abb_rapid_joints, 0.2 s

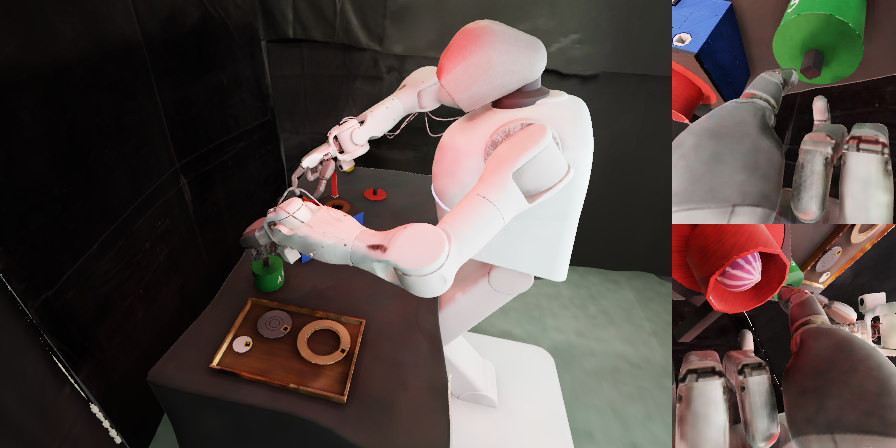R joints 98 -29 -19 84 -60 -6 -24, 545 26 186, 2 51 -86, -100 3 -1, 46, tips -49 -68 200, -47 -126 200, -24 -78 95, -3 -79 90, 15 -86 80. L joints 57 -46 33 74 -104 21 -16, 589 251 113, 11 -23 -97, 95 30 4, 26, tips -47 77 195, -46 112 195, -26 77 97, -6 78 92, 12 85 81. Camera 159 968 784, 24 -78 -58, -95 -30 0
T_ROB_R: MoveAbsJ [97.7,-29.1,-19.2,84.0,-60.2,-5.7,-23.5], vmax, fine, tool0;
T_ROB_R: g_MoveTo 46.5;
T_ROB_R: Set_thumb [-49.3,-67.7,199.7];
T_ROB_R: Set_index [-47.4,-125.6,200.1];
T_ROB_R: Set_middle [-24.3,-77.8,95.4];
T_ROB_R: Set_ring [-2.8,-79.0,90.2];
T_ROB_R: Set_little [14.7,-86.1,80.1];
T_ROB_L: MoveAbsJ [57.4,-45.6,32.6,73.9,-104.4,21.0,-16.4], vmax, fine, tool0;
T_ROB_L: g_MoveTo 26.3;
T_ROB_L: Set_thumb [-46.8,77.0,195.2];
T_ROB_L: Set_index [-45.6,112.2,194.8];
T_ROB_L: Set_middle [-26.4,77.3,97.4];
T_ROB_L: Set_ring [-5.5,78.4,91.8];
T_ROB_L: Set_little [12.5,85.1,81.2];

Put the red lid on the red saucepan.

T_ROB_R: MoveAbsJ [98.3,-30.0,-19.6,83.8,-59.9,-5.2,-22.5], vmax, fine, tool0;
T_ROB_R: g_MoveTo 44.9;
T_ROB_R: Set_ring [-2.8,-79.1,90.1];
T_ROB_L: g_MoveTo 28.9;
T_ROB_L: Set_thumb [-46.5,77.5,195.0];
T_ROB_L: Set_index [-45.4,111.5,194.6];
T_ROB_L: Set_ring [-5.6,78.5,91.7];
